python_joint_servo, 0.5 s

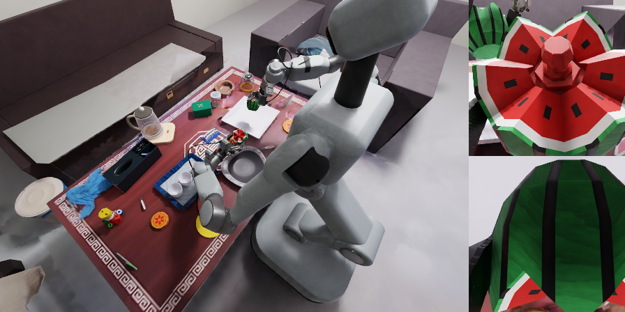R joints -15 26 -33 108 -37 -3 -66, 493 -288 165, 42 -2 -91, 67 68 29, 80. L joints 36 -56 27 -66 -49 -27 66, 389 -37 164, -3 -100 0, -100 3 6, 80. Camera -49 535 1035, 36 -43 -83, -76 -65 0
right.servo_j([-0.266, 0.456, -0.583, 1.886, -0.648, -0.055, -1.158])
right.gripper.move(0.080)
left.servo_j([0.630, -0.985, 0.472, -1.153, -0.856, -0.466, 1.156])
left.gripper.move(0.080)

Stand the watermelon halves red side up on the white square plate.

right.servo_j([-0.319, 0.520, -0.753, 1.900, -1.121, -0.194, -1.181])
right.gripper.move(0.063)
left.servo_j([0.632, -0.985, 0.466, -1.153, -0.852, -0.466, 1.157])
left.gripper.move(0.064)
